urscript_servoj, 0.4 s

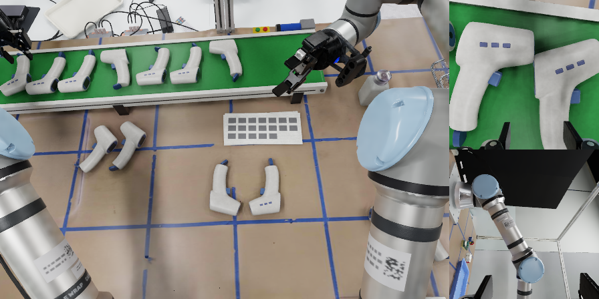R joints 84 -37 46 1 -48 78, 546 -114 318, -65 75 14, 2 -16 99, 88. L joints -63 -148 -32 -90 90 198, 819 639 141, -1 0 -100, -15 99 0, 56. Camera 178 -13 815, 40 4 -91, -3 -100 -5
servoj([1.4705, -0.6530, 0.8047, 0.0196, -0.8364, 1.3552]) # right
rq_move(0) # right
servoj([-1.1015, -2.5840, -0.5653, -1.5631, 1.5723, 3.4514]) # left
rq_move(91) # left

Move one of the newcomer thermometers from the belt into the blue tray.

servoj([-1.0707, -2.5938, -0.5719, -1.5407, 1.5701, 3.4325]) # left
rq_move(92) # left
